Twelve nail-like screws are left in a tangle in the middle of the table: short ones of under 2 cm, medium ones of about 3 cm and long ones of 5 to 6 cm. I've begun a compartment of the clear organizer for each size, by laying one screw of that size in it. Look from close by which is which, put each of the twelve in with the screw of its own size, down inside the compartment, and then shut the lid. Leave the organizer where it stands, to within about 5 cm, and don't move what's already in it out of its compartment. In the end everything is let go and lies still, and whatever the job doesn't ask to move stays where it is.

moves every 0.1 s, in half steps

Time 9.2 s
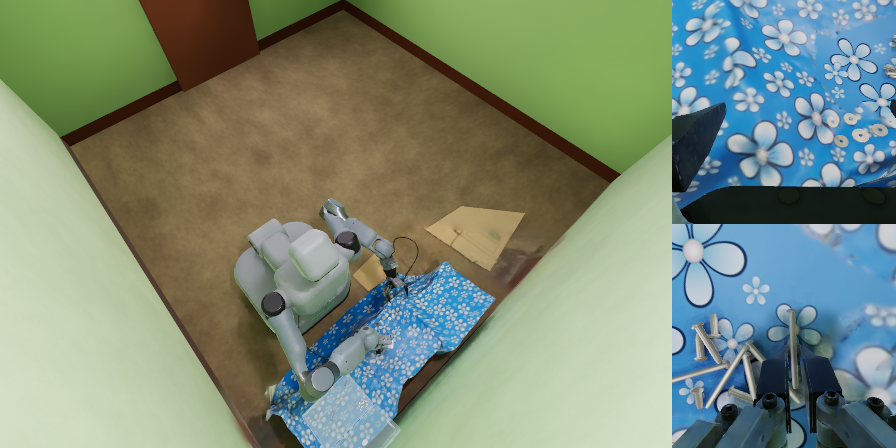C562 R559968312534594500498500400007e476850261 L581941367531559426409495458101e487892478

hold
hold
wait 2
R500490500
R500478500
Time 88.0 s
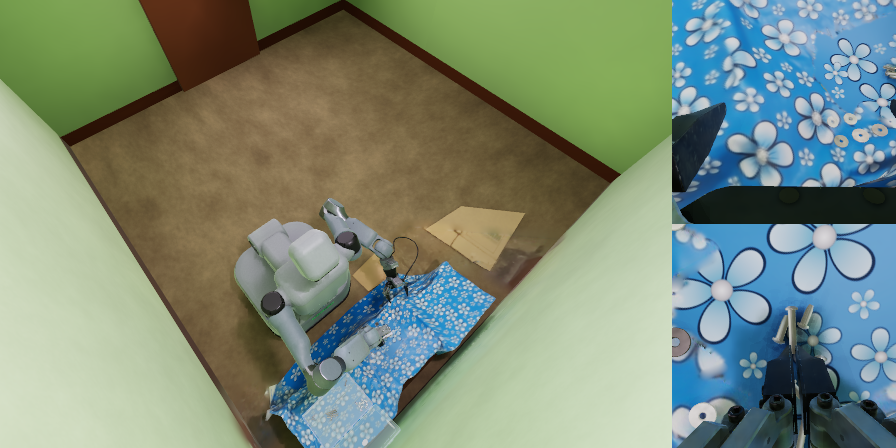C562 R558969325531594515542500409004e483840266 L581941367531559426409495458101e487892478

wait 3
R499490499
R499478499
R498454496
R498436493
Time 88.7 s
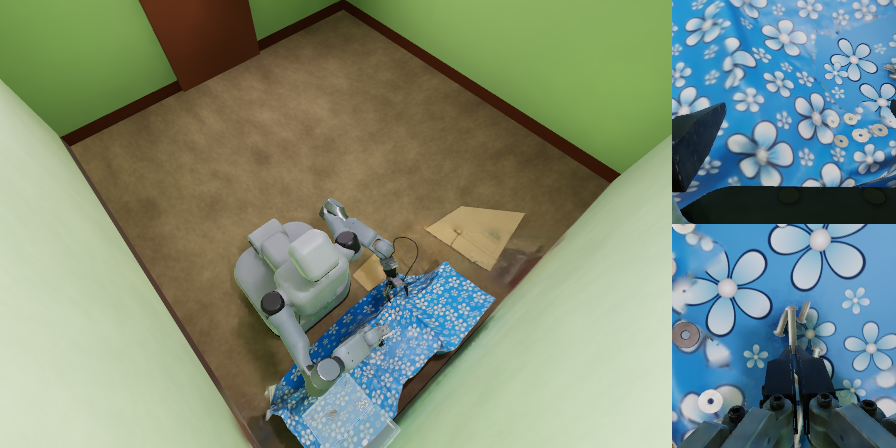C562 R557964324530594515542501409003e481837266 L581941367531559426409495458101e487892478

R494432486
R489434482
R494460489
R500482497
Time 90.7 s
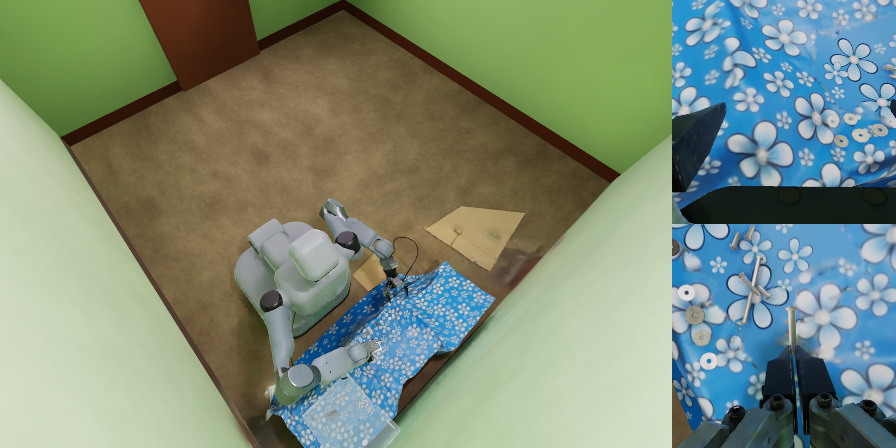C562 R540948304531594515542501409003e457817260 L581941367531559426409495458101e487892478

R456484450e459452509
R453484445
R453484445
R455484449
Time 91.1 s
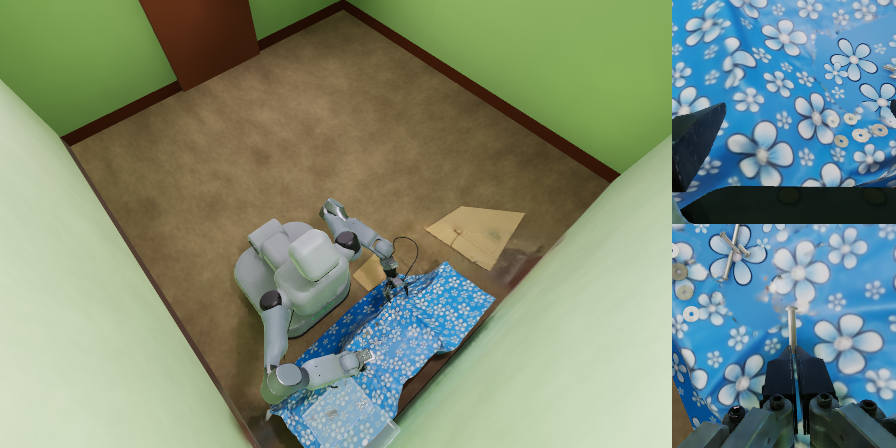C562 R530944293531594515543501410003e446809260 L581941367531559426409495458101e487892478

R456486447e457470510
R456488447e460468512
R454490443
R453492445
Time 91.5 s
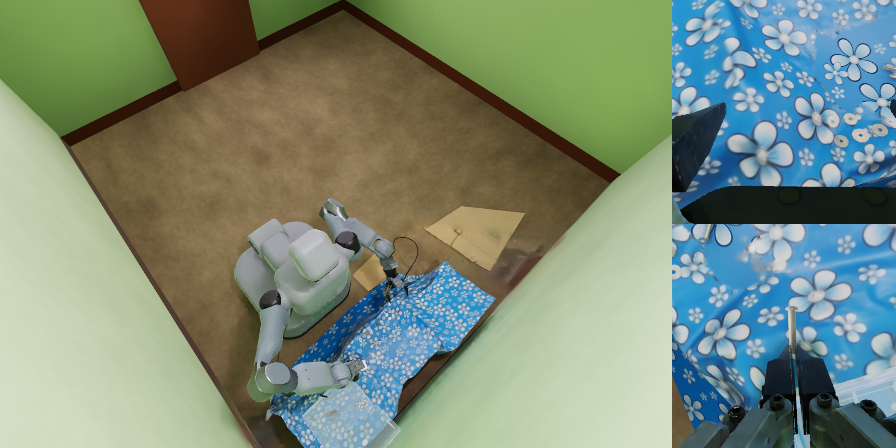C562 R521942283531594515543501410003e437805262 L581941367531559426409495458101e487892478

R454494446
R456496444
R456500442
R456504442
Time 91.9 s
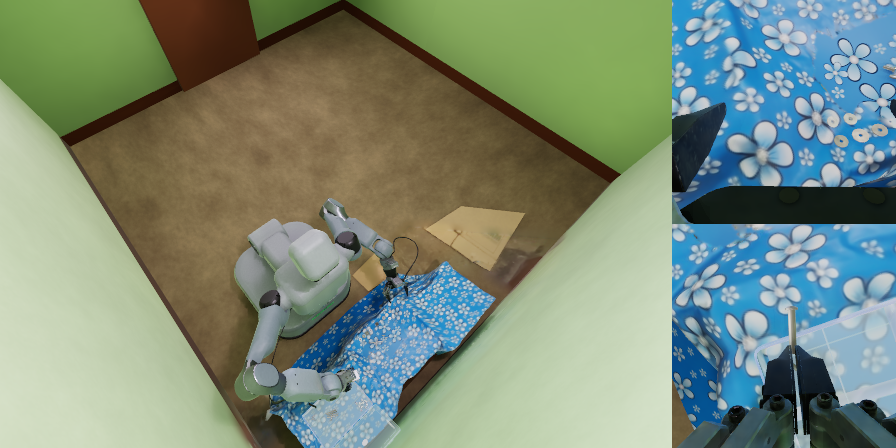C562 R512941272531594515543501410003e427804262 L581941367531559426409495458101e487892478

R474504463
R483518477
R485530481
R479536481
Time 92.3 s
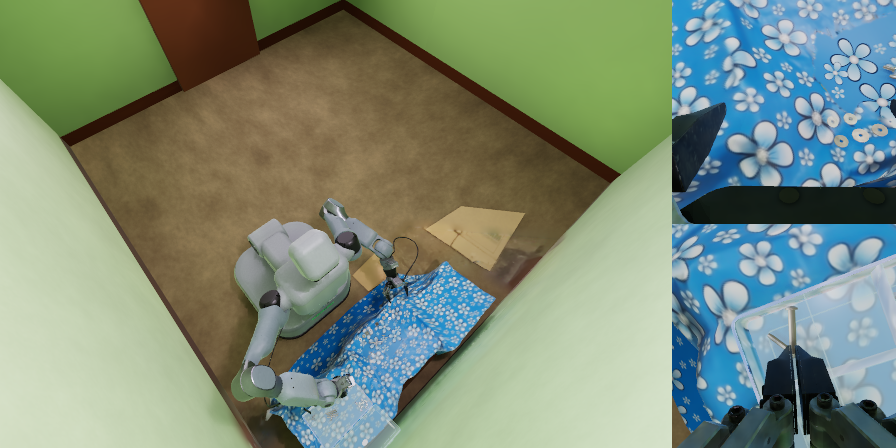C562 R509945267531594515543500409003e425806261 L581941367531559426409495458101e487892478

R488532489
R494528495
R497524497
R499520499
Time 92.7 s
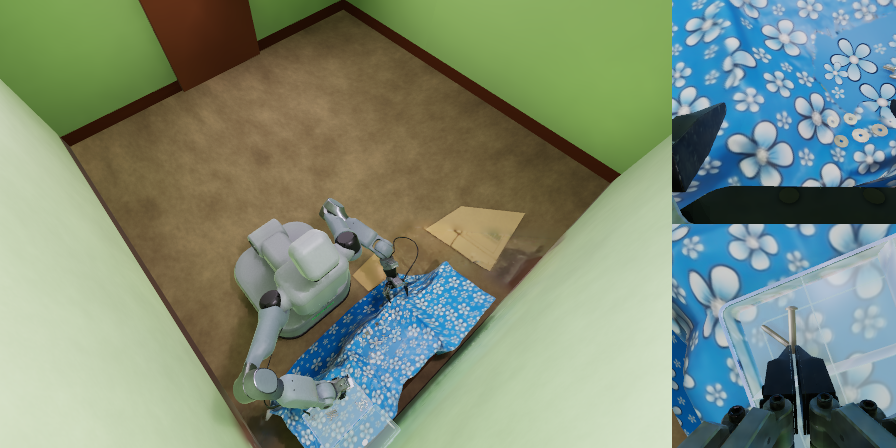C562 R507950266531594515542501409003e426809260 L581941367531559426409495458101e487892478

R500518500e500518492
R500516500e500516492
R500516500
R499514499
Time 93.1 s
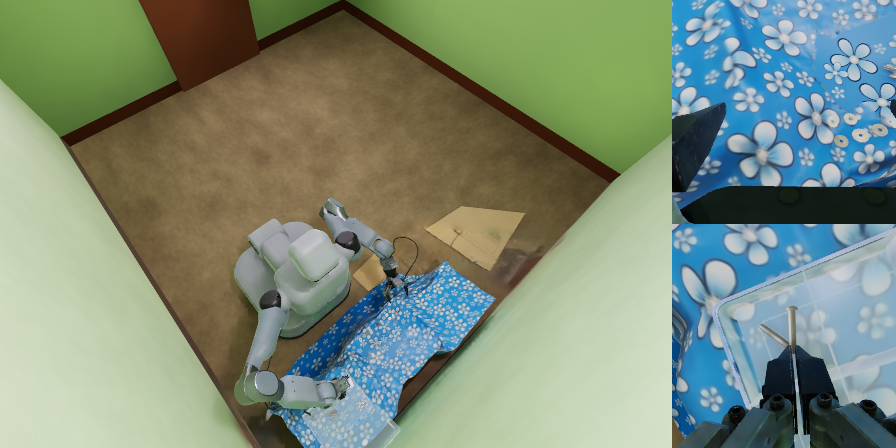C562 R507952266531594515542501409003e426811258 L581941367531559426409495458101e487892478

R500512500
R500508500
hold
hold
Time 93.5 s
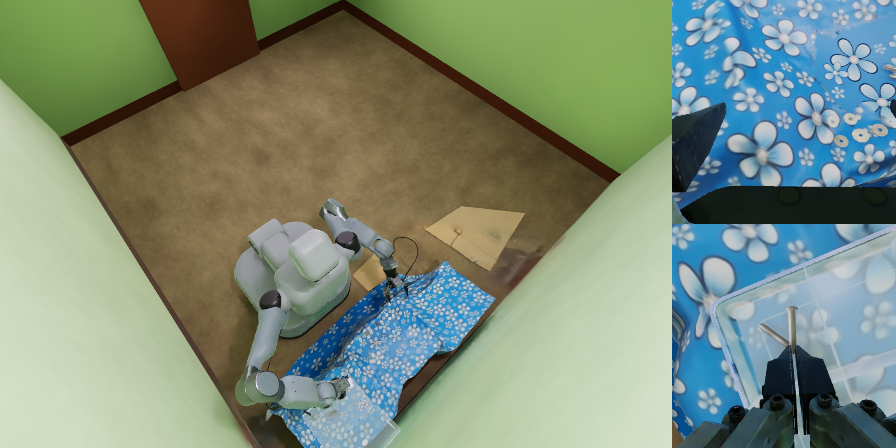C562 R507954266531594515542501409003e427812258 L581941367531559426409495458101e487892478

hold
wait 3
R500500500500500500509
R500500500500500500509
R500500500500500500507
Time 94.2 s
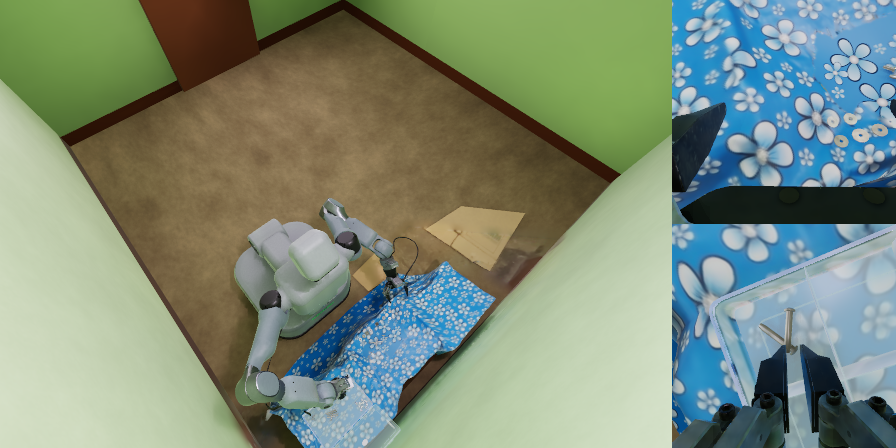C562 R507954266531594515542501409011e427812258 L581941367531559426409495458101e487892478

hold
hold
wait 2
R501472499
R501444499
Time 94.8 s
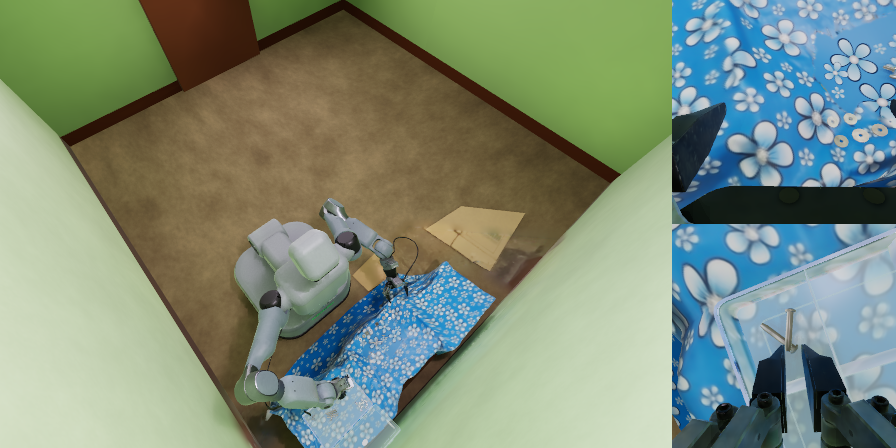C562 R507952267530594515542501409012e426811258 L581941367531559426409495458101e487892478

R513440512500504500500
R522450530500508500500
R534470546500506500500
R540486554500506500500
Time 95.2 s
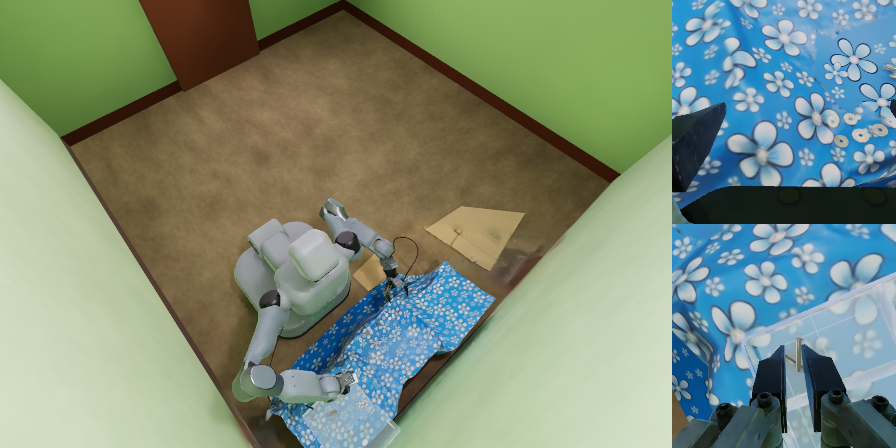C562 R513942272531594513537500407012e426806261 L581941367531559426409495458101e487892478

R540498560500508500500
R539504562500508500500
R538510563501506501500
R537512560503506500500
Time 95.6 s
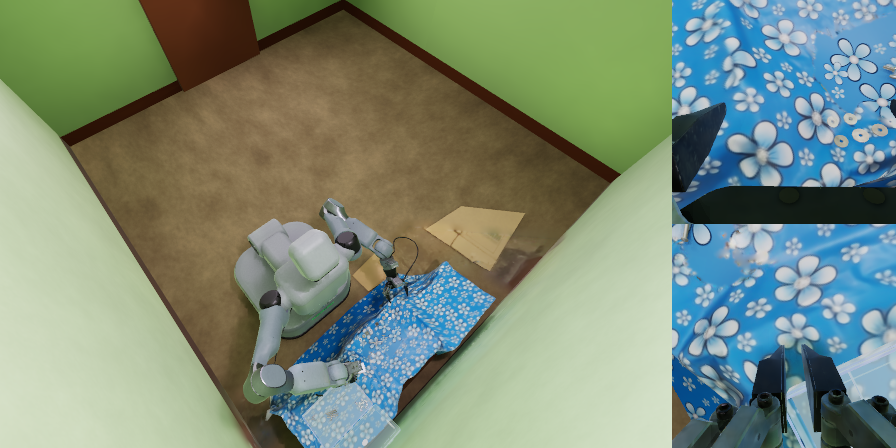C562 R522943283532594510531500405012e436807261 L581941367531559426409495458101e487892478

R537514557503508500500e565502505
R536516559501508501500e573500509
R536518556499506501500
R537520557500508500500
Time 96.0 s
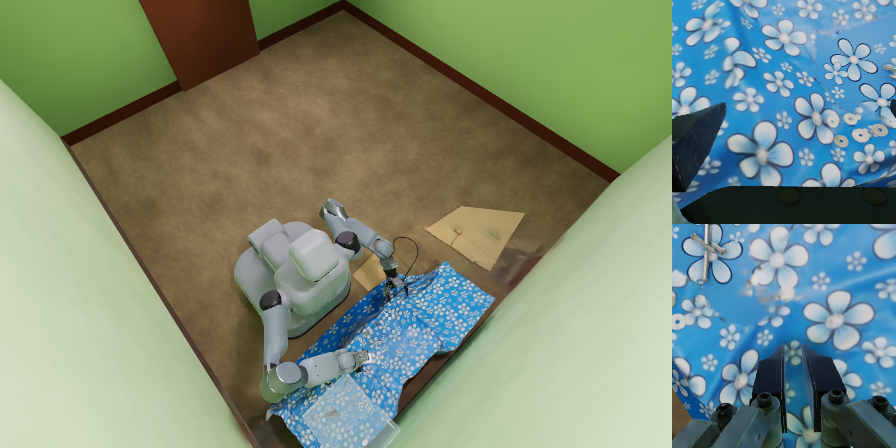C562 R530946293533594508524499403012e449809262 L581941367531559426409495458101e487892478

R539520559503508500500
R536522559503506500500
R538522553500508500500
R538522553501508501500
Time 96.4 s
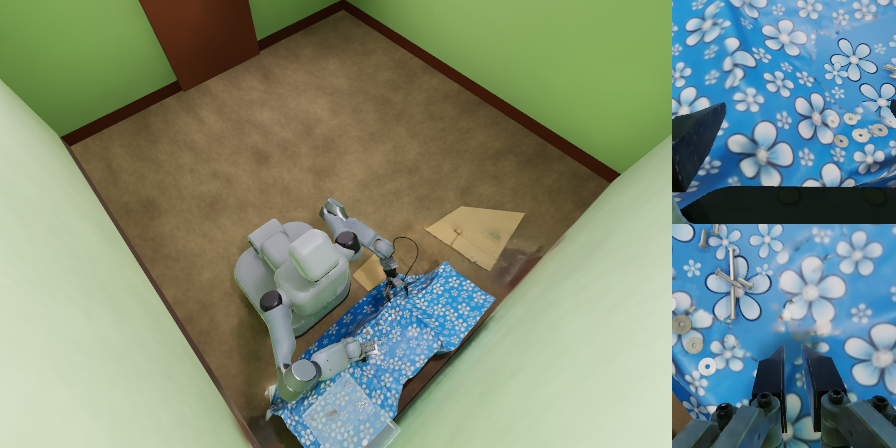C562 R538951304533594506518500402012e462814263 L581941367531559426409495458101e487892478

R540520554501508501500
R541522553500510500500e545558497
R540522554501508499500e539570492
R539522559503508500500
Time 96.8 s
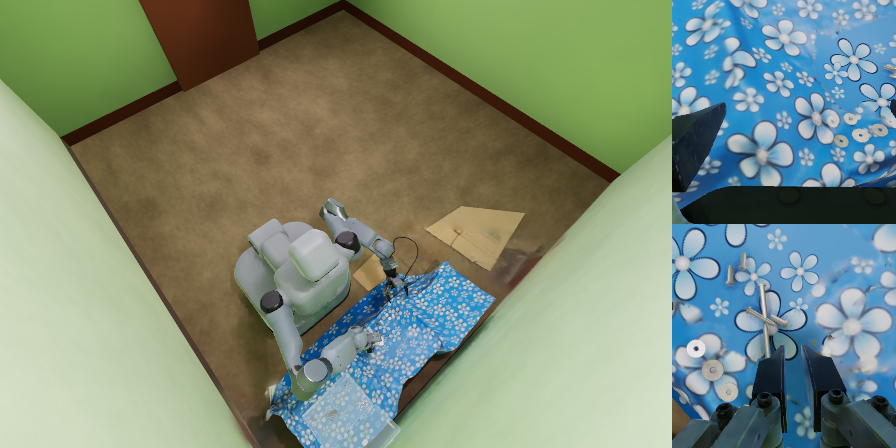C562 R546955314534594503511500401012e472824263 L581941367531559426409495458101e487892478

R525512535
R522510530500504500500e512552492
R523514528500506500500e511564488
R524514540504506501500
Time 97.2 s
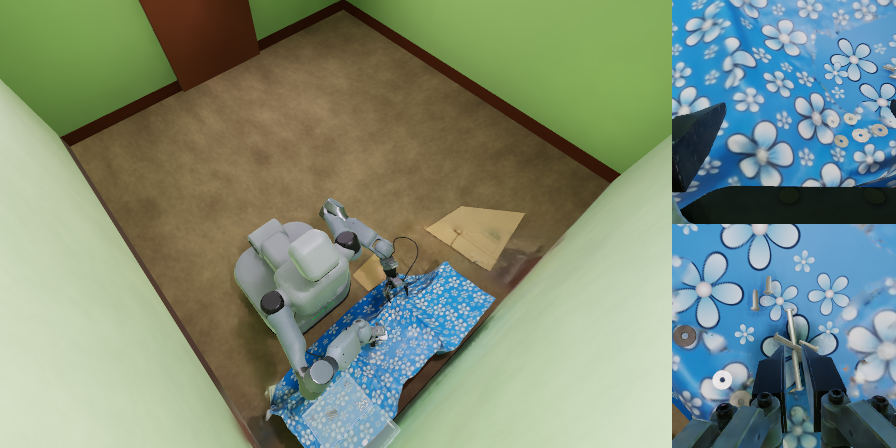C562 R551958321534594502507500400012e477834263 L581941367531559426409495458101e487892478

R513508522
R512504513e500538494
R511506515500502500500e498548490
R511508521
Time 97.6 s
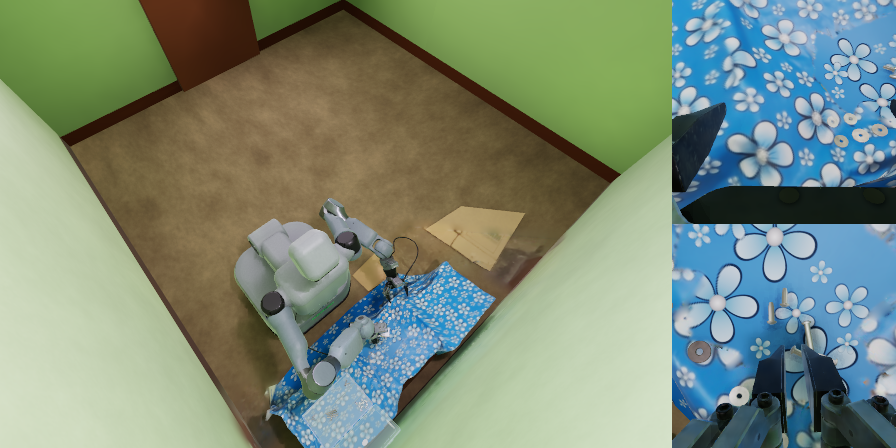C562 R554959324534594502506500400012e479841263 L581941367531559426409495458101e487892478

R509506516
R508504509500502500500
R506504508e497534495
R506504511e495540493
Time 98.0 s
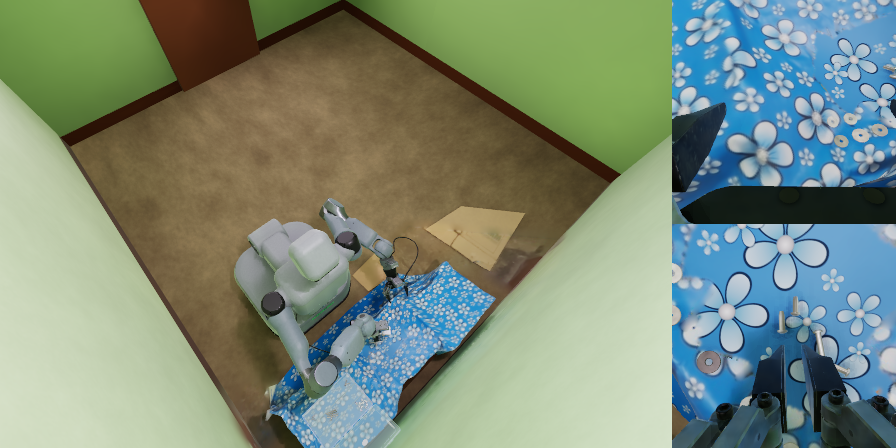C562 R555960326534594501505499400012e480845264 L581941367531559426409495458101e487892478

R506506514503502500500
R506504508
R503502503
hold
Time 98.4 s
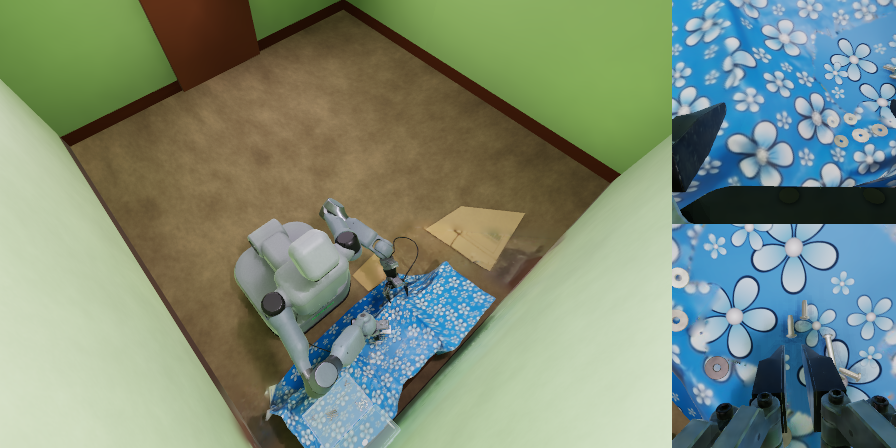C562 R556961328534594502504500400012e481848264 L581941367531559426409495458101e487892478

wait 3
R513520501
R528540501
R518544500
R503536497
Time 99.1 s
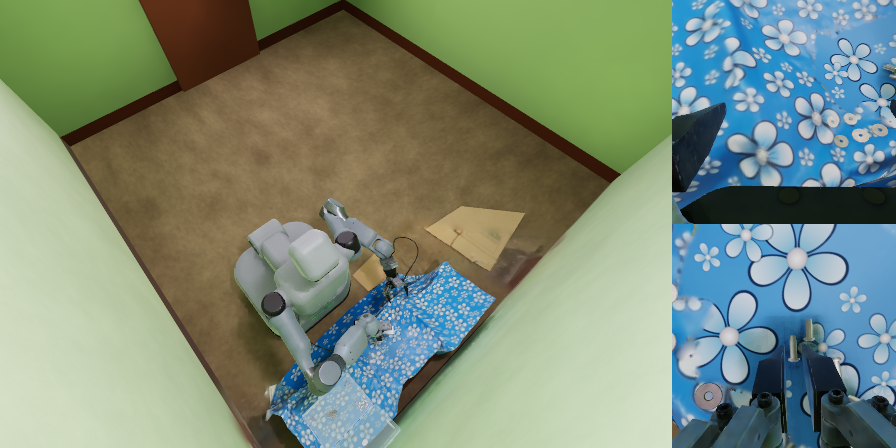C562 R560966328535594502505500400012e483851266 L581941367531559426409495458101e487892478

R497524497
R497518500
R499510501501500501493
R497506500501500501493
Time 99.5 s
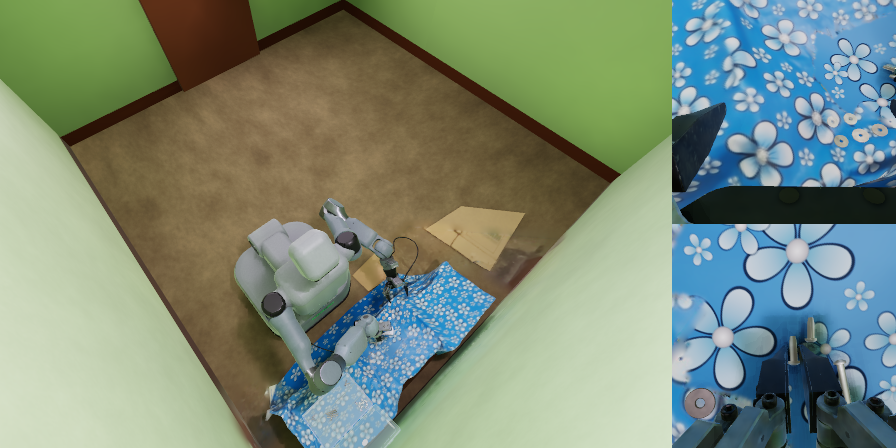C562 R560969328534594502504501400007e483854266 L581941367531559426409495458101e487892478

R497504500
R496502499
R496502499
hold
R499490499499500501507
R499478499
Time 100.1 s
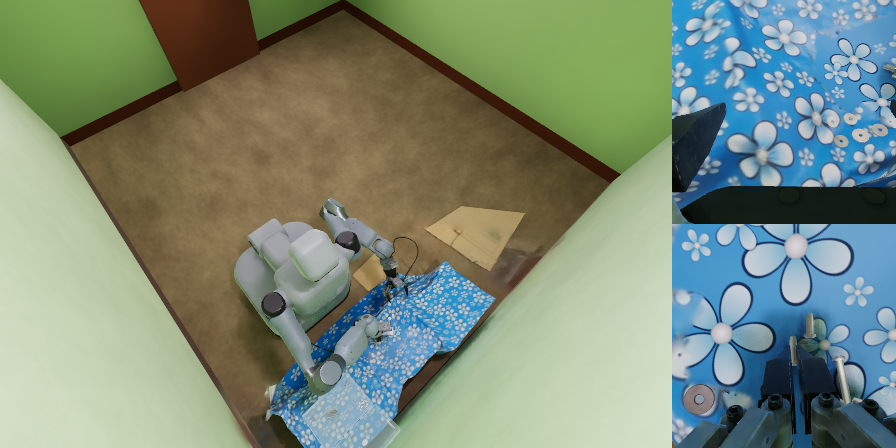C562 R560969328533594502504500400005e483853266 L581941367531559426409495458101e487892478

R500454497e485480490
R498438493e476470484
R494432486
R490434481
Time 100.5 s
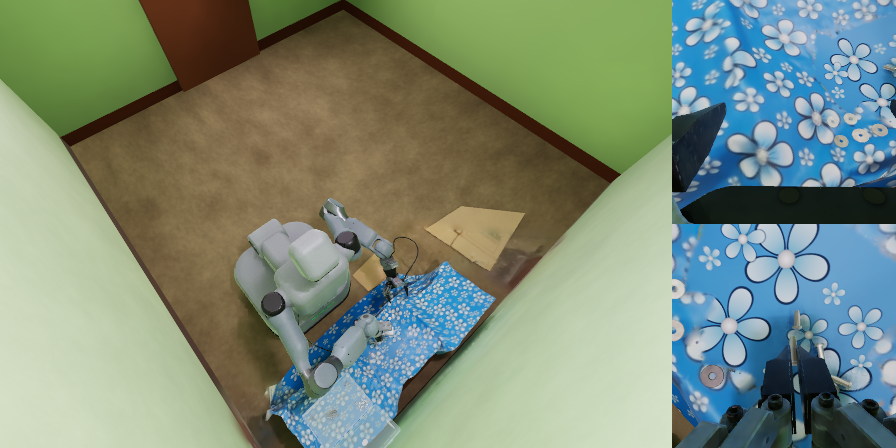C562 R558958326533594502504500400005e480848263 L581941367531559426409495458101e487892478

R495458488
R501482499
R500496503
hold
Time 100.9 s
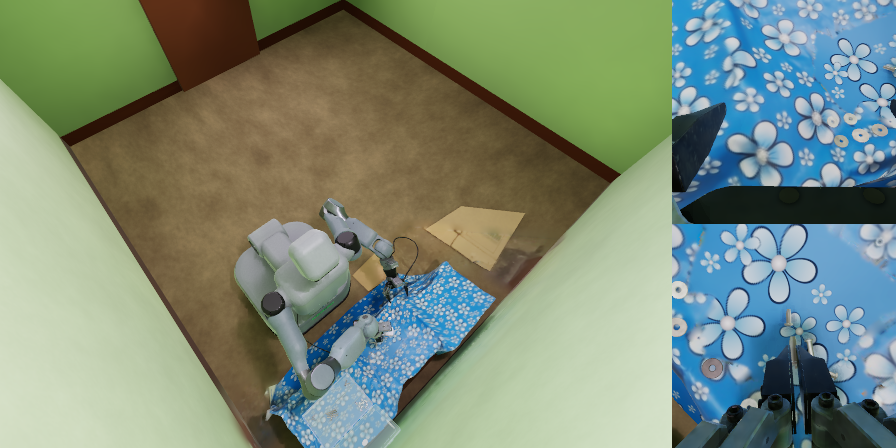C562 R558955325533594502504500400005e477845262 L581941367531559426409495458101e487892478

hold
hold
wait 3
R480492480
R461486460
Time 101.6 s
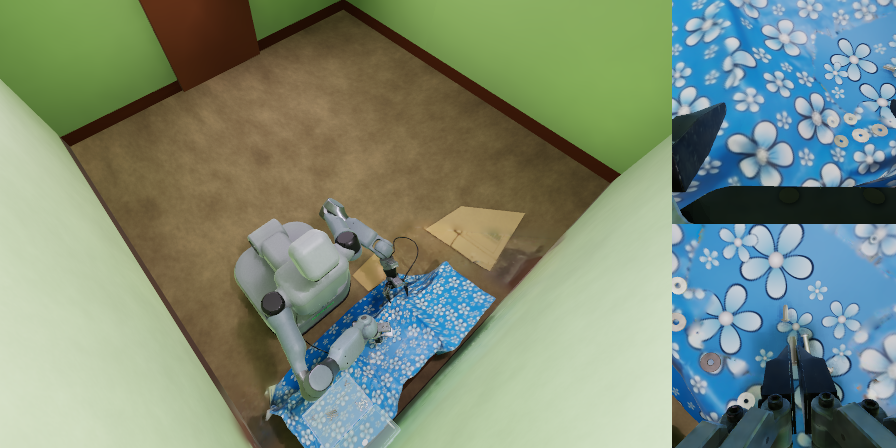C562 R555953322534594502504500400005e474843261 L581941367531559426409495458101e487892478

R450484448
R448484453
R448484453e439454481
R449484452e443444486
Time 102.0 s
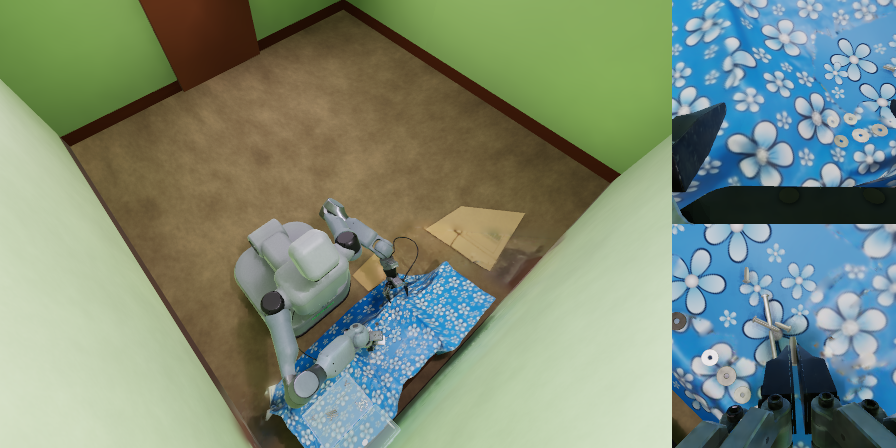C562 R545950313534594502505501400005e461837256 L581941367531559426409495458101e487892478

R450484448
R450484448
R448484451e435454495
R449484452e438446501
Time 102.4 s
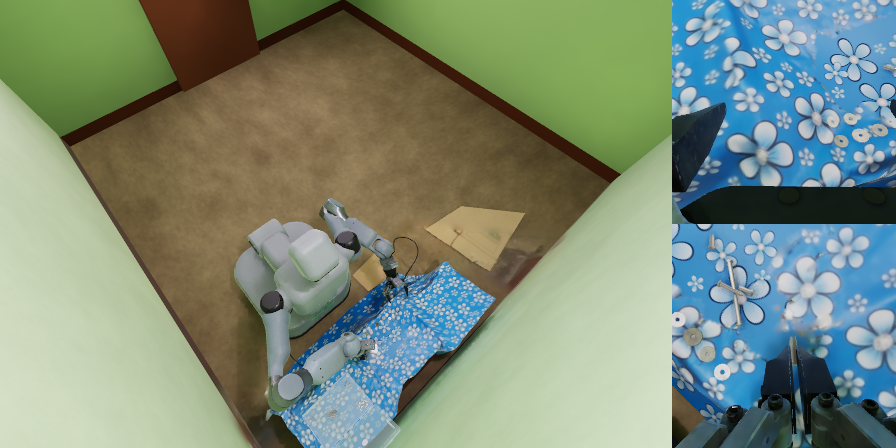C562 R535946303534594502505501400005e448828254 L581941367531559426409495458101e487892478

R449484446
R449486446
R449488449e434458508
R449488452e441450515
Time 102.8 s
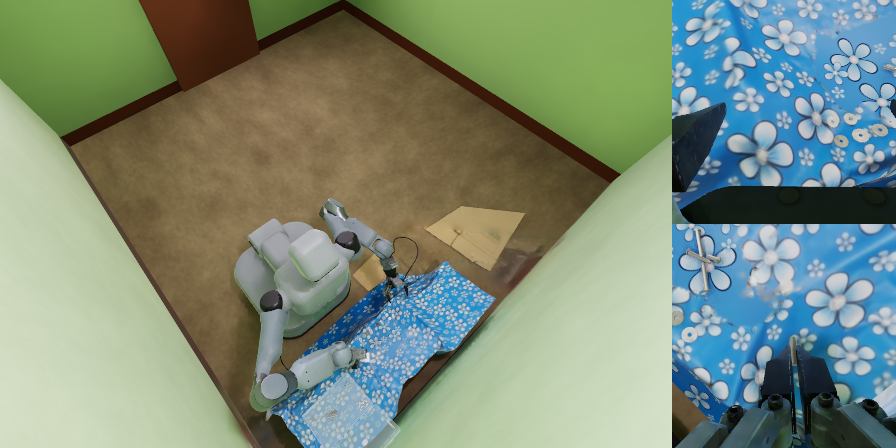C562 R525943293534594502505501400005e434821254 L581941367531559426409495458101e487892478

R447490445
R446492446
R446494449e440466519
R449494449e452458524
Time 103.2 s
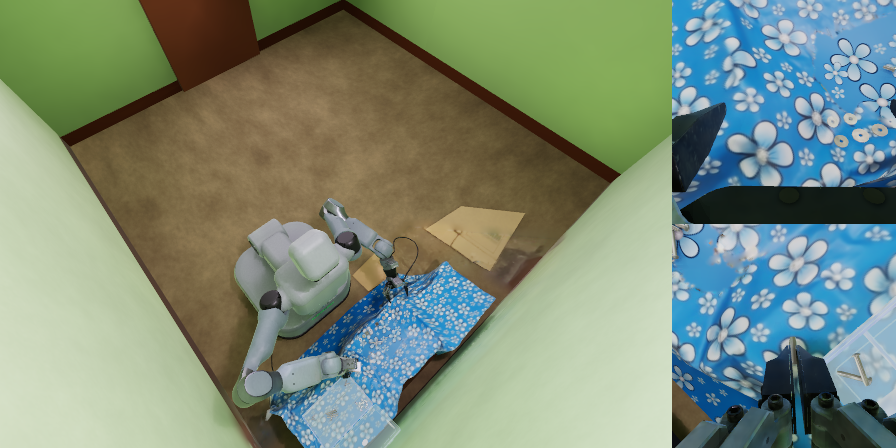C562 R515941283534594502505501400005e421816257 L581941367531559426409495458101e487892478

R449496443
R447498445
R447500448e452476524
R449500446e465466527
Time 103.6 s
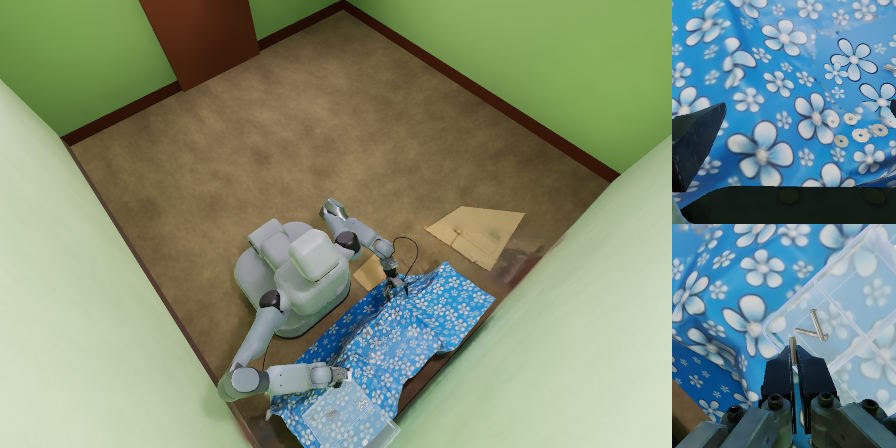C562 R504941273534594503505501400005e410812261 L581941367531559426409495458101e487892478

R447500442
R447500442
R447500445e467480525
R449502443e479472524
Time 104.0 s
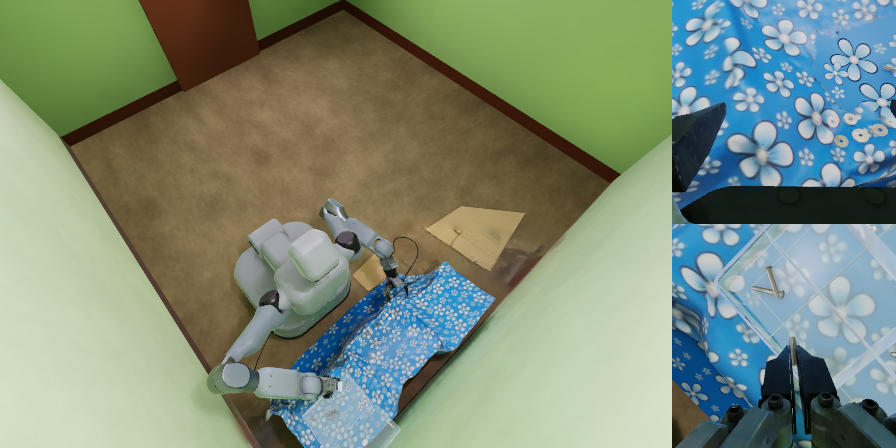C562 R494941263534594502505501400005e402808266 L581941367531559426409495458101e487892478

R446502441
R446502444
R449500443
R449500443e481488518
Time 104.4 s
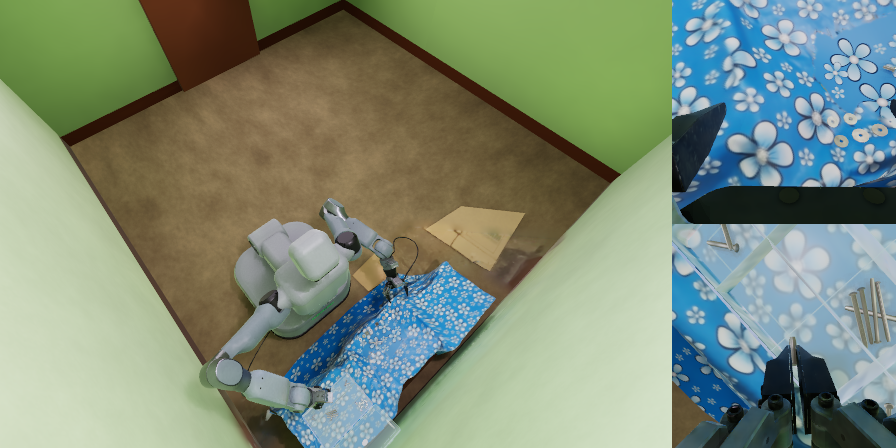C562 R484941252534594502505501400005e396807270 L581941367531559426409495458101e487892478

R449500443e485488516
R444500442
R446504444
R447506445
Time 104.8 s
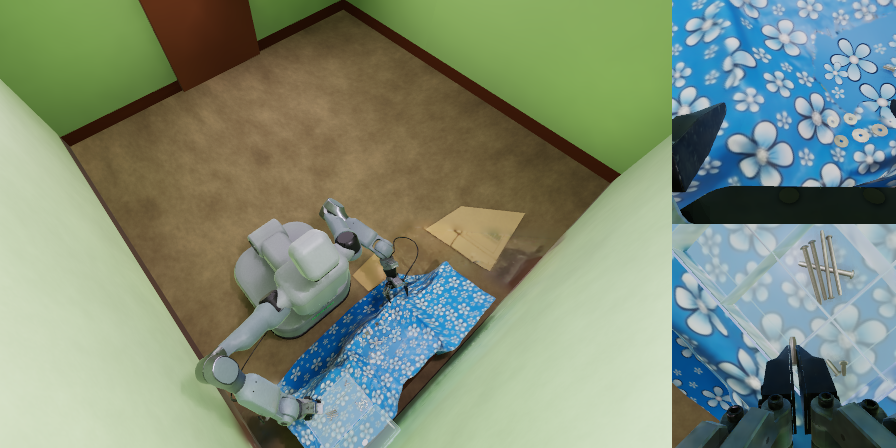C562 R474941242534594502505500400005e393806272 L581941367531559426409495458101e487892478

R467504465
R477518474
R480532480
R476536484e491530486
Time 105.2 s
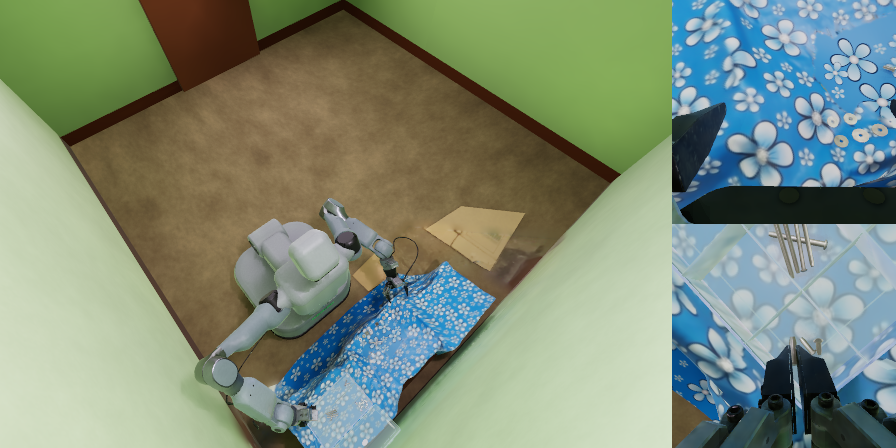C562 R469945236534594501505500400005e392808271 L581941367531559426409495458101e487892478

R485532492e492528488
R497528497
R499524499
R497520500
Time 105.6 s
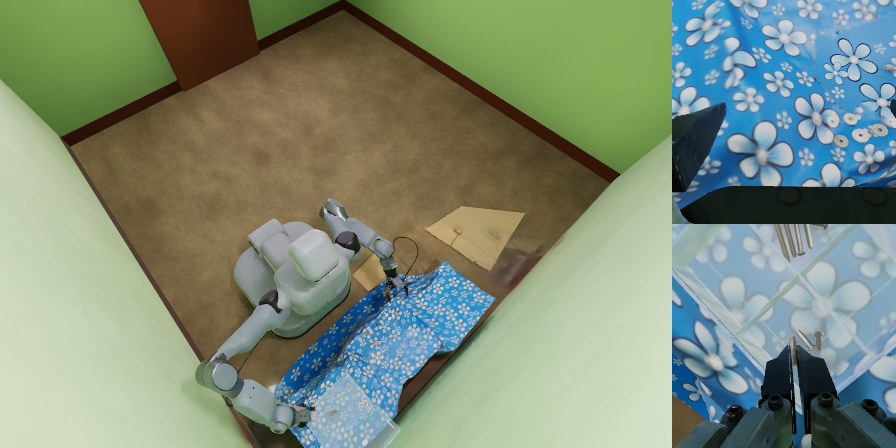C562 R468950236534594502504500400005e391812269 L581941367531559426409495458101e487892478

R497518500
R500516500
R500516500
R499516499
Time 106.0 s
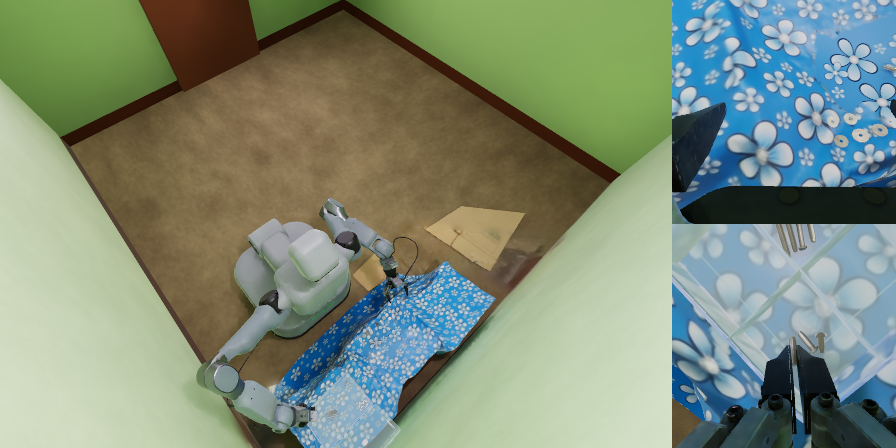C562 R468952236534594502504500400005e392814268 L581941367531559426409495458101e487892478

R497514500
R497508500
hold
hold
hold
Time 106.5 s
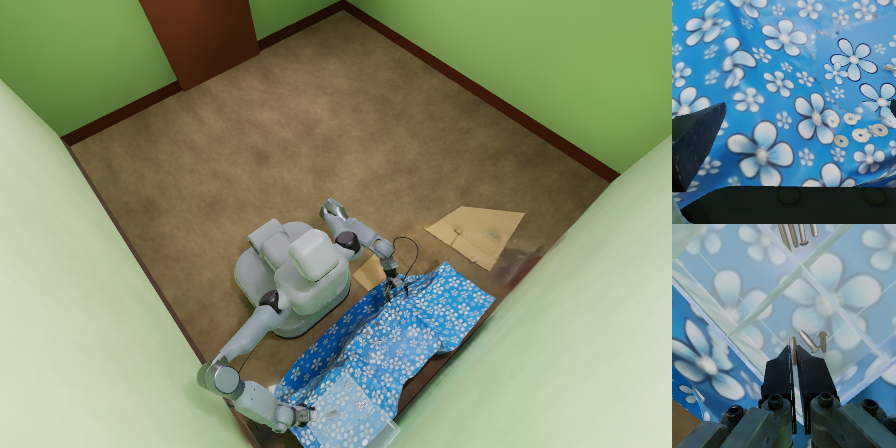C562 R468954236534594502504500400004e392814267 L581941367531559426409495458101e487892478

R499502499500500500514
R499502499500500500508
hold
hold
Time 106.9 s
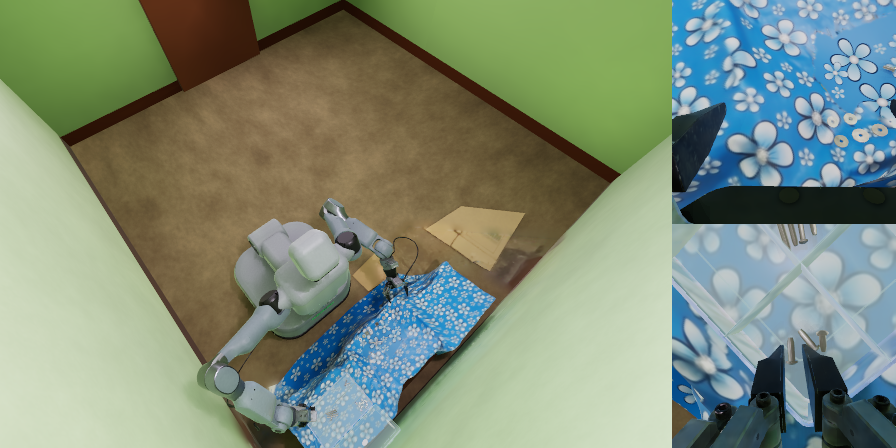C562 R468954236534594502504500400013e392814268 L581941367531559426409495458101e487892478

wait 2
R500470500
R500440500
R519438512
R531450528
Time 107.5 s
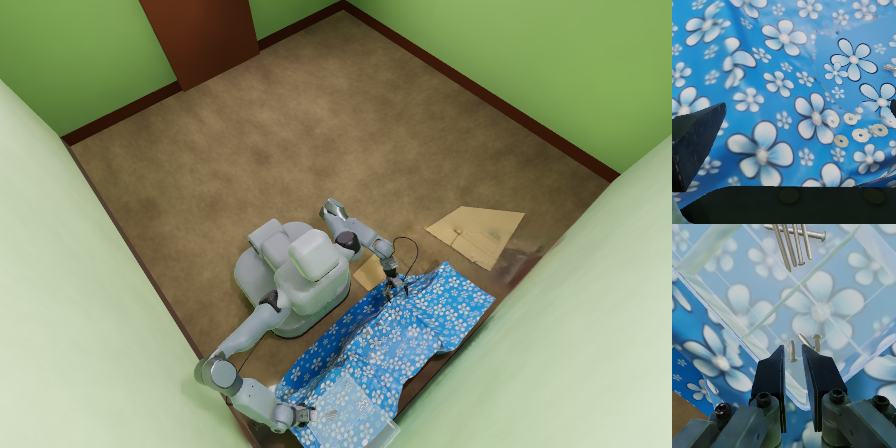C562 R469945237533594501504500400013e391810271 L581941367531559426409495458101e487892478

R544472547
R552486549e507500495
R553496558e515502489
R554500559501500499500
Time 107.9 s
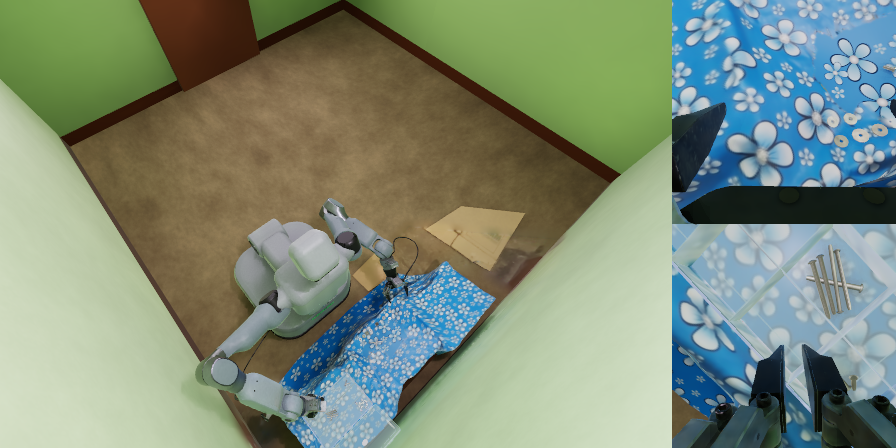C562 R480942246534594501503500400013e393808270 L581941367531559426409495458101e487892478

R553500558
R552500559
R551500557e554482484
R550502558501500501500e563478484
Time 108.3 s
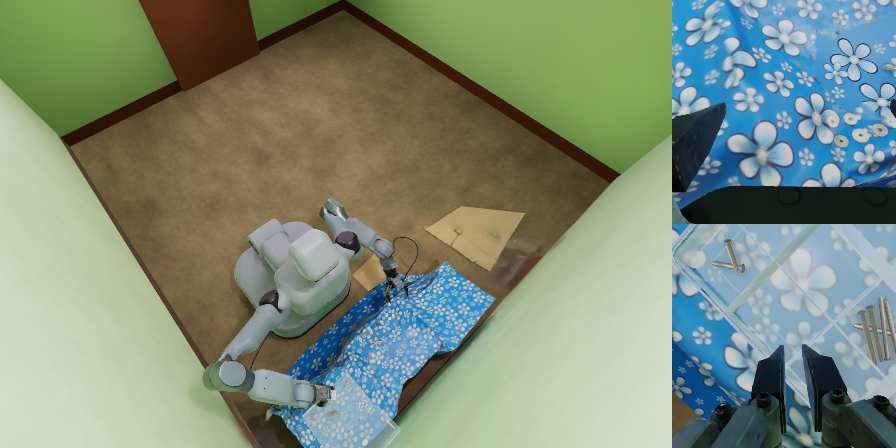C562 R491941257534594500502500400013e401807267 L581941367531559426409495458101e487892478

R549502557
R549502560
R550502558
R550502558e569488489
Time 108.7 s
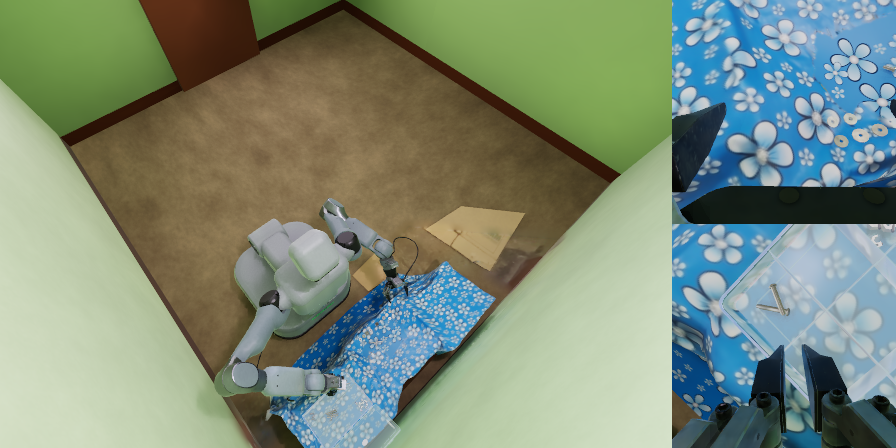C562 R501942267534594500502500400013e412806264 L581941367531559426409495458101e487892478

R550502558e575486492
R550502555501500501500
R550504555
R550506555
